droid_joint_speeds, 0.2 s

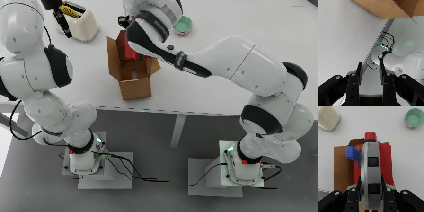R joints -47 -12 101 -85 -4 104 50, 339 136 398, 38 11 -92, 15 -99 -5, 31. L joints 30 -11 -18 -105 -13 66 70, 367 444 308, -43 -28 -86, -70 -49 51, 34. Camera -313 19 1129, 41 2 -91, 6 -100 1

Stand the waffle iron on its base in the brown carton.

[-0.12, -0.14, 0.08, 0.07, 0.12, -0.01, 0.00, 1.00, 0.00, 0.00, 0.00, 0.00, 0.00, 0.00, 0.00, 0.61]
